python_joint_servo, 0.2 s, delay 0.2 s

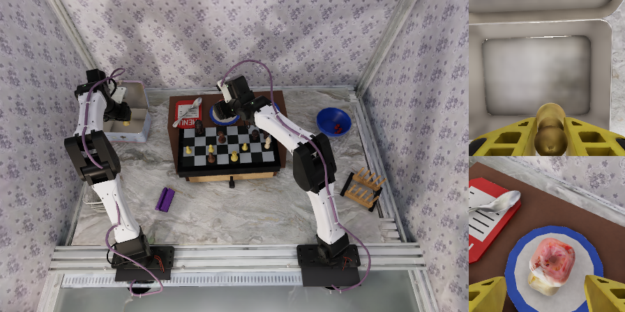R joints 33 126 112 -27 0 1, 511 31 179, 63 41 -66, 54 -84 0, 55. L joints 14 128 118 -60 7 19, 501 429 127, 36 -2 -93, -7 -100 -1, 17. Camera -171 -6 974, 50 1 -86, -1 -100 -1
right.servo_j([0.583, 2.199, 1.956, -0.474, 0.005, 0.016])
right.gripper.move(0.055)
left.servo_j([0.251, 2.227, 2.065, -1.055, 0.115, 0.331])
left.gripper.move(0.017)

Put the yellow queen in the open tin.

right.servo_j([0.574, 2.222, 1.997, -0.435, 0.000, 0.005])
right.gripper.move(0.056)
left.servo_j([0.257, 2.200, 2.050, -1.052, 0.119, 0.320])
left.gripper.move(0.000)
